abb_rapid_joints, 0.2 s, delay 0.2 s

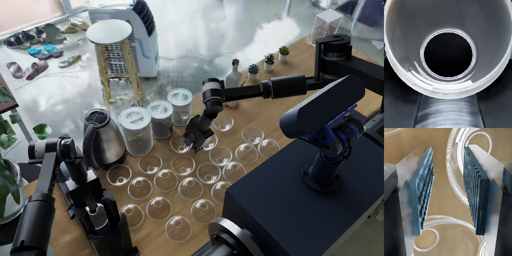R joints -16 78 -64 59 68 -33, 548 -123 58, 36 1 -93, 93 3 36, 19. L joints 8 55 -66 96 -84 -28, 504 320 88, 2 3 -100, 6 100 3, 74. Camera -120 393 1114, 53 -42 -74, -62 -79 0
T_ROB_R: MoveAbsJ [-16.0,78.5,-64.4,59.3,68.0,-33.2], vmax, fine, tool0;
T_ROB_R: g_MoveTo 19.1;
T_ROB_L: MoveAbsJ [7.6,54.8,-65.9,95.6,-83.7,-27.9], vmax, fine, tool0;
T_ROB_L: g_MoveTo 74.3;

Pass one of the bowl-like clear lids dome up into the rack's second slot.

T_ROB_R: MoveAbsJ [-16.4,78.9,-63.6,59.0,67.5,-33.5], vmax, fine, tool0;
T_ROB_R: g_MoveTo 19.9;
T_ROB_L: MoveAbsJ [9.2,55.4,-65.0,96.4,-82.2,-27.6], vmax, fine, tool0;
T_ROB_L: g_MoveTo 73.7;
